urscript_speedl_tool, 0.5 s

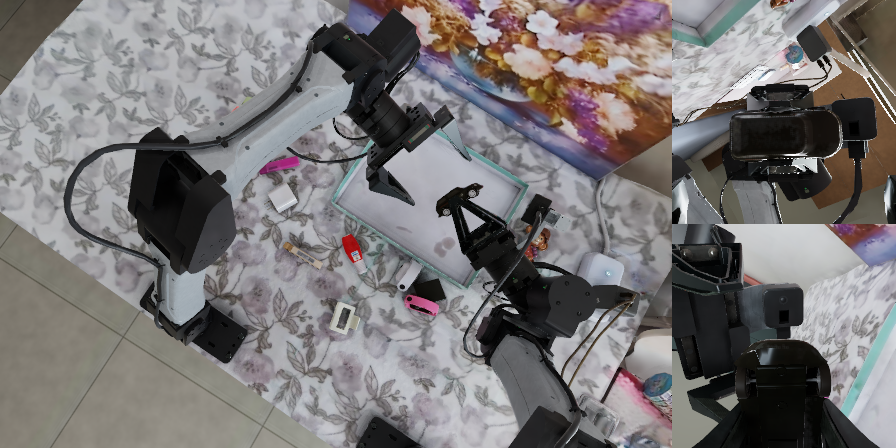R 182 584 145, -57 0 82, 41 87 28, 35. L 138 556 181, 70 43 -56, 71 -51 49, 98. Camera 769, -1 98 19, 100 1 0

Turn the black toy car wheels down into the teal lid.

speedl(in_tool([-0.001, 0.001, 0.000, 0.00, 0.00, 0.01]), a=5) # right
rq_move(255) # right
speedl(in_tool([-0.003, 0.001, 0.052, 0.01, 0.00, 0.00]), a=5) # left
rq_move(0) # left
